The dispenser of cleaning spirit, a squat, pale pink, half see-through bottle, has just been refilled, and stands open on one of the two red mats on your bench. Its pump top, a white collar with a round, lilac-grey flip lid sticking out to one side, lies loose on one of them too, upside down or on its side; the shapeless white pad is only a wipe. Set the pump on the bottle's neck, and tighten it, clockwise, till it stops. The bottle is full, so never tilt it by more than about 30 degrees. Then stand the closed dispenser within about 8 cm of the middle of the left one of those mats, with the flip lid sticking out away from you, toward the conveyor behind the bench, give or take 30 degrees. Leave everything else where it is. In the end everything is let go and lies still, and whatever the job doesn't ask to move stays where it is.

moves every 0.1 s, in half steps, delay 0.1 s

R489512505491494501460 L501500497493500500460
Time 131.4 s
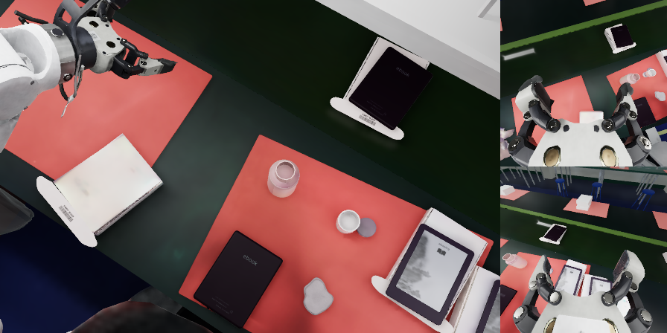C575 R608671262526529592596499474121e539699163 L463670348561558554564503423120e381676268

R478524507483488499460 L502502496488500501460
R466536513480484499467 L505500497486502500460e476460528
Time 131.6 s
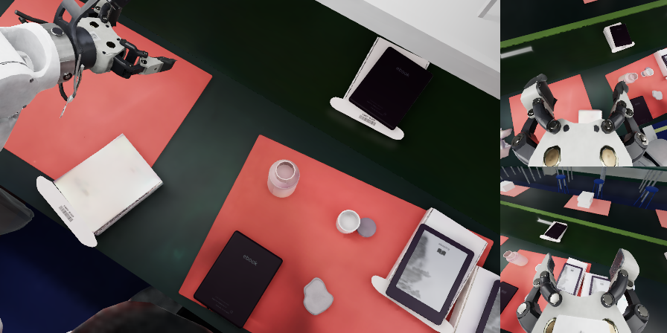C575 R607673262523533591597498476099e541699163 L463671347561560551564500423099e380675269

R456544517479482497486 L507500493481502501474e466448532
R452548518480484499495 L501504494480500506486
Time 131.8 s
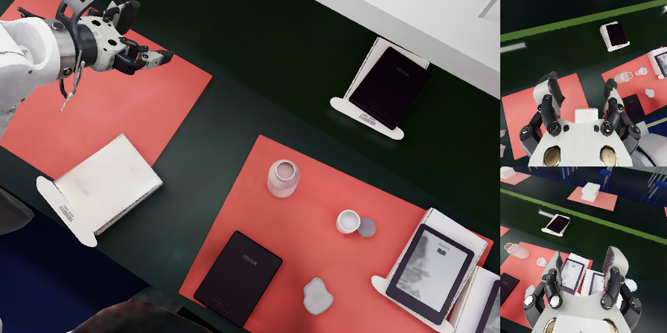C575 R603676264518540590598496482078e543698162 L464671346562563547563495423073e378672271

R453550517481486501500 L506504491479502504495
R453552517483488499500 L509500489478502500500e484454530
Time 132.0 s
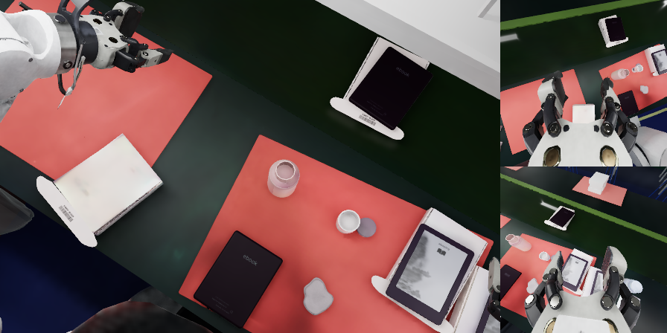C575 R598681266513546588599495488076e543698161 L464671345561567541563490423065e377668275

R453552517484488498500 L509500489478502500500e477444530
R451552516486488500500e509494482 L505506489479502504500
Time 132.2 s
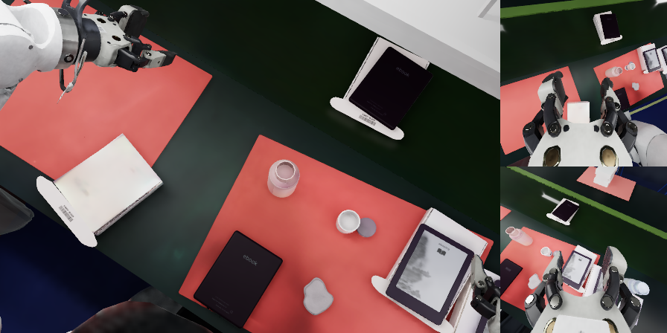C575 R594686267510551586599494492076e544697160 L466671343562570535562482424064e376664278

R451552516486488500500e512492482 L508506487478502503500
R452552515486488500500 L512502485478502503500e495458525
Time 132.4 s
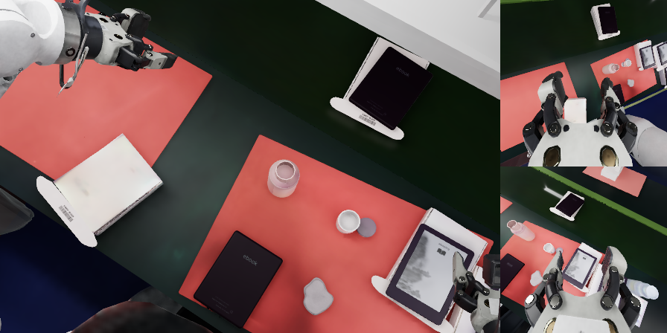C575 R589691269507555583600493496076e544697159 L467672342562573528562477425064e375660280

R452552518486490500500 L513502484479500502500e491450525
R453552517486490500500 L510504486481500503500
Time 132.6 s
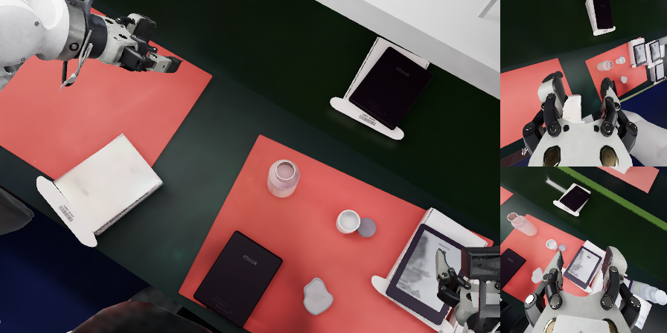C575 R584696271504559581600493500076e544697158 L468672339562576521561471427064e375657283

R452550518487490502500 L512506482478502503500
R453550519487490502500e514496503 L514502481477502501500e506472523
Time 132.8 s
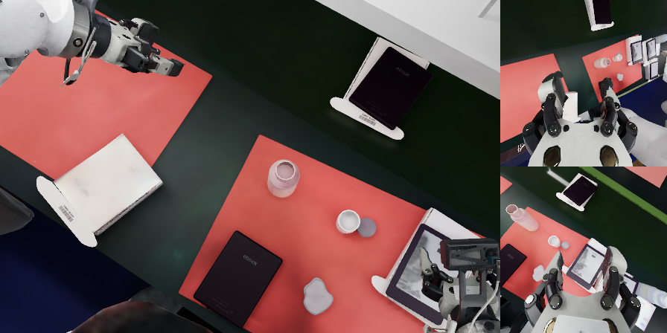C575 R579702272501563578600493504076e544697159 L469673337561578515562466429064e375654285

R451550520486490500500e517496503 L517502479477502501500e502468521
R454550518484488498500 L512504485479500504500
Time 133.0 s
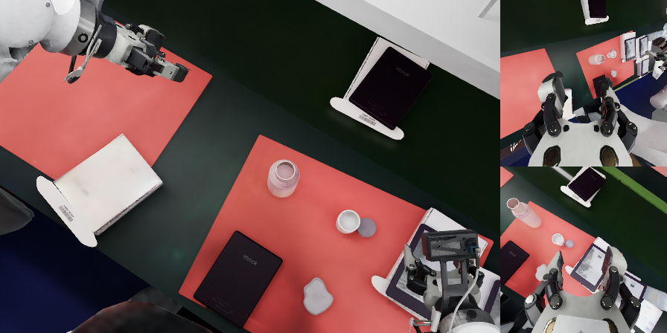C575 R575707275499567575600494508076e545697159 L471673335561579507561459432064e376652287

R453550517486488500500 L516504480479502502500
R456550517487490499500 L519502478477502498500e511486517
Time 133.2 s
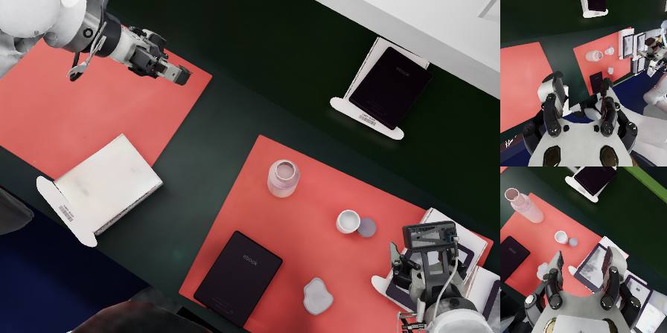C575 R570712276496571571599494512076e546697161 L472673333560580501561455435064e377650289

R453550519486488500500 L518504476476502499500e508480516
R454550521484488501500e517498525 L513506479479500504500
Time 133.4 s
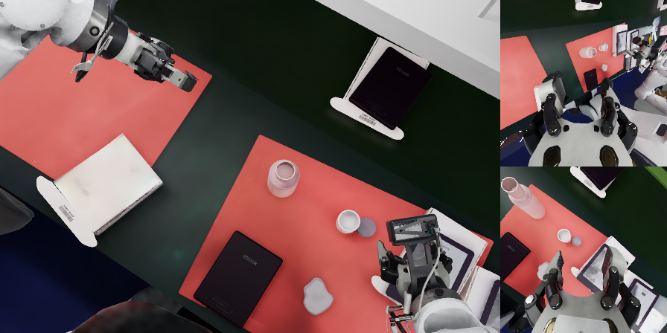C575 R566717278494574567599494516076e547697163 L474673330561579493560449439064e378649291

R460546519486488500500e521496524 L514506478481502503500
R476532511490492499500 L514502486487502499500
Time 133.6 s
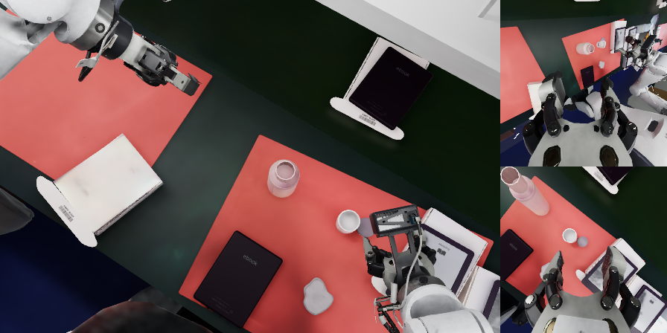C575 R561722280491577563598495520076e548697165 L475674328559579487561445443064e380649292

R482526509492494498500 L511502488488500501500e498478508
R481526511490494499500 L510502486488500501500e497470509
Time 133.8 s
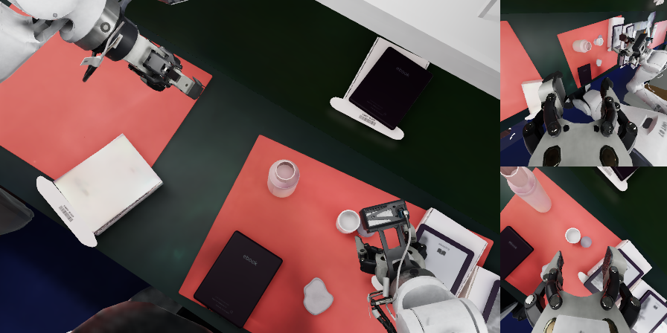C575 R559725281489580560597496523076e549697167 L477674326560578483560442445064e381648293

R478524510491492501500e518494519 L504504492489500502500
R483518511493494500500e523492513 L504502492491500501500
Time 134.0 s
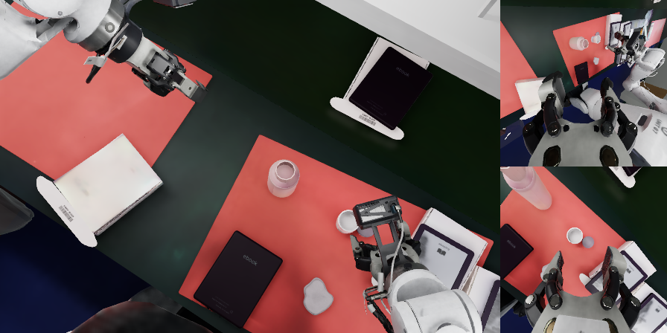C575 R557728282488582557597497525076e550697169 L478674324559578479560440447064e381646294

R492514506494496499500 L506502494e499480506
R493512504494496499500 L507502493493502500500e497476507
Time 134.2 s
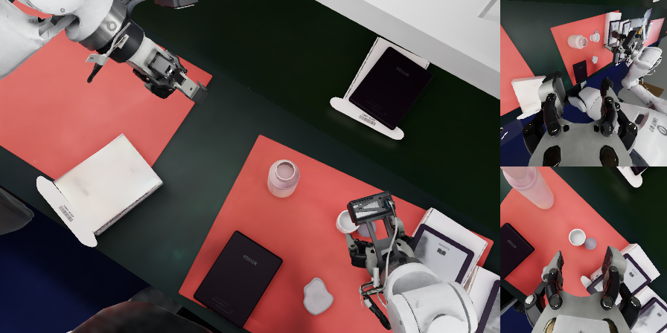C575 R555729283487583555596497527076e551696171 L478674323559577477560438449064e381645294

R495512503494496499500 L503504493494500502500
R492510506496496501500 L506502494494500502500
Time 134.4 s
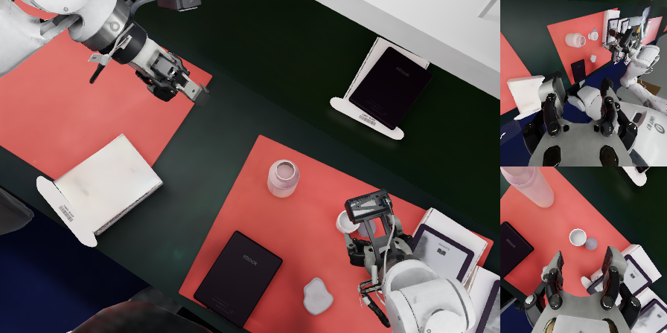C575 R555730283487584553596497528076e552696172 L479674323559576475560437451064e381643295

R489510505496496501500e523490509 L504502492494500502500
R491512504496494501500e527488508 L506502491493500500500e502484506
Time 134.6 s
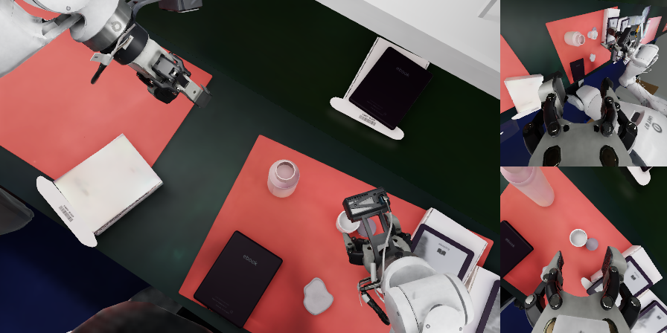C575 R554731284486585551596498529076e553696173 L479674322559576473561437452064e381643295

R498512504494494499500 L506502491491502501500e500478507
R498506504
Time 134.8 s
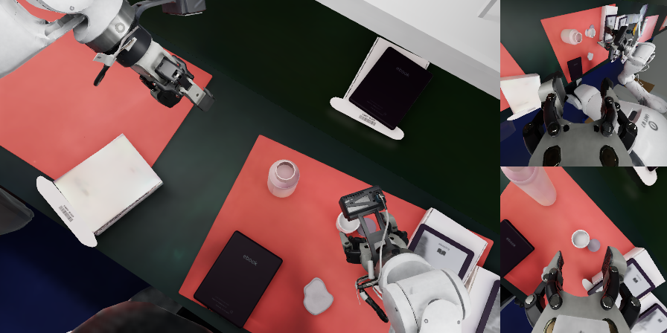C575 R553733284485586550595498531076e555695174 L480674320559575470560435454064e382642296

hold
R496500501
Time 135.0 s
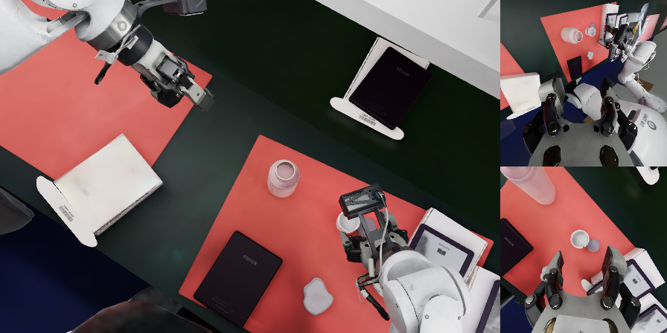C575 R554733284485586549595498532076e556694174 L480675321558575470561435454064e382641296

hold
hold
hold
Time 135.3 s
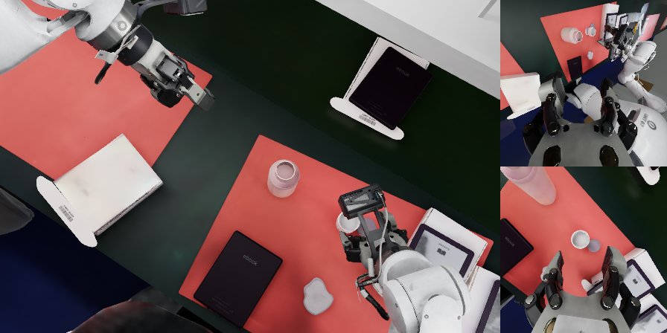C575 R553733285485586549595499532076e556694175 L480675321558575470561435454064e382641296

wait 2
R494518506500496500500
R490536514500492500500
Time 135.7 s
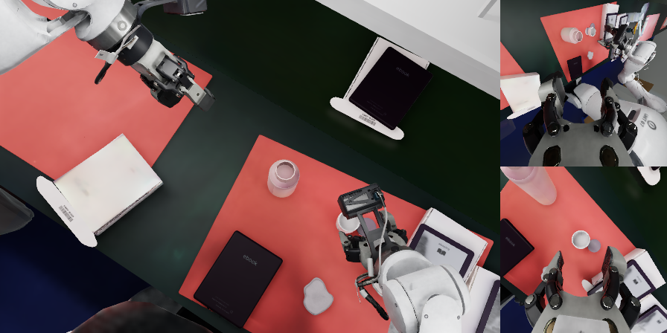C575 R553734285484586549595499533076e556695175 L480675321558575470560435454064e382641296

R489542517500494500500
R491534516500496500500
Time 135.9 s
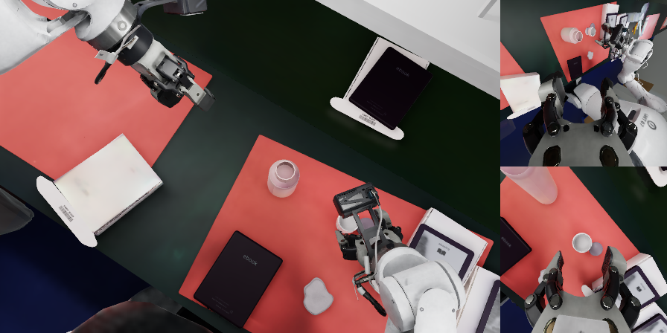C575 R552738286483586548594499535076e555695176 L480675321558575470560435454064e382641296

R492526513
R495520511500498500500
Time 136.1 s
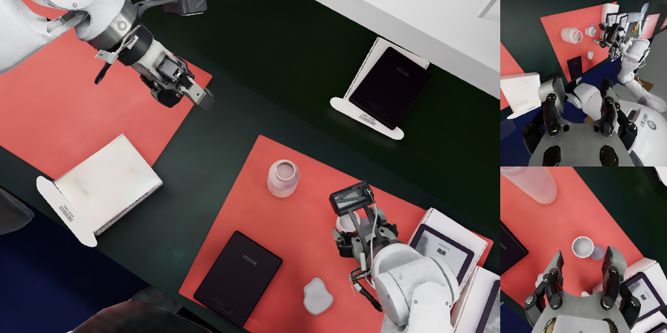C575 R551741288482586548593499536076e555695177 L480675321558575470560435454064e382641296

R497512507e509496503
R499510506e509496503
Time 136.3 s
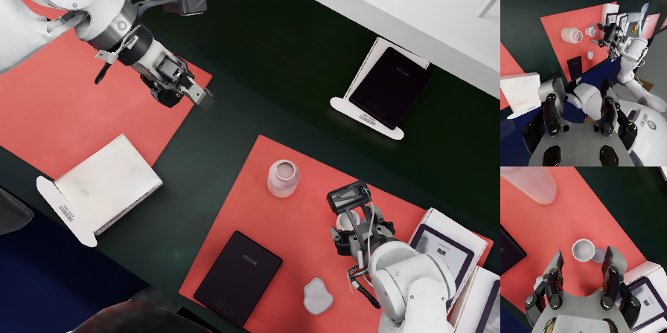C575 R550743289482586548593499537076e555695178 L480675321558575470560435454064e382641296

R502512503500498500500
R502514506
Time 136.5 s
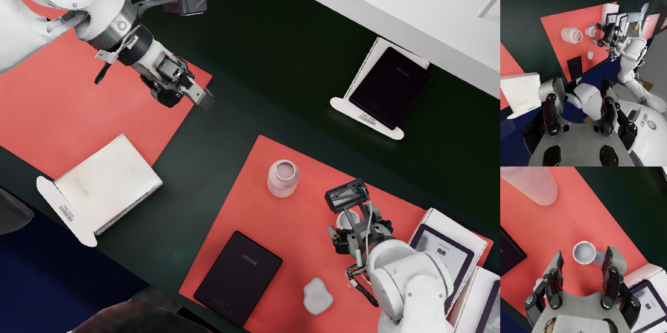C575 R549744289481586548593499538076e555695178 L480675321558575470560435454064e382641296

R500514507500498500500
R497512507
